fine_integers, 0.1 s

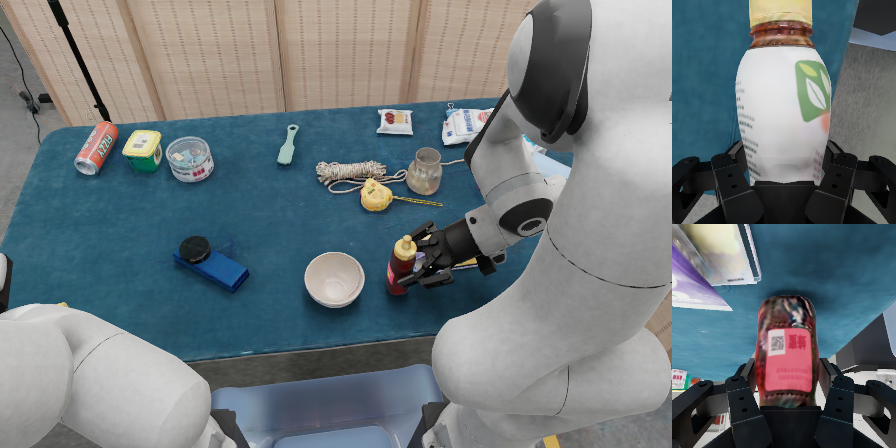R 309 -155 73, -7 82 -56, -100 -9 0, 52. L 194 580 75, 0 -1 -100, -96 -27 0, 56. Camera -200 0 871, 62 -3 -79, -4 -100 0
30856,-15459,7269,-17230,15675,9039,5215,19439,57951,7472,24999,-18968,127,5645

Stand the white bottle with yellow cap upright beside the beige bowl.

31025,-15407,6865,-17266,15744,9012,1242,19427,57867,7519,24995,-18982,103,1688
